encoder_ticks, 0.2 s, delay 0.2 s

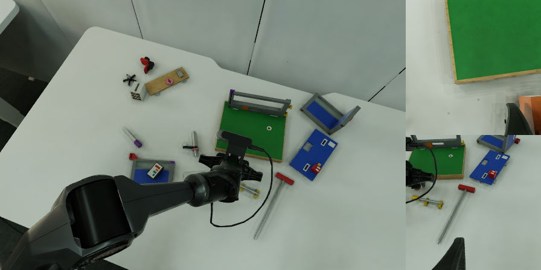R joints 3 1 -28 4 62 -3, 114 -285 281, 84 14 -53, 15 -99 -3, 100. L joints -47 135 -87 44 32 -82, 401 -9 25, 50 -1 -87, -1 -100 1, 35. Camera 164 -1 733, 38 13 -92, 31 -95 0
2080,2063,1728,2091,2753,2010,100,1516,3582,1055,2553,2411,1118,35

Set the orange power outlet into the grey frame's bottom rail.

2080,2063,1728,2091,2753,2010,100,1518,3592,1045,2565,2414,1104,36
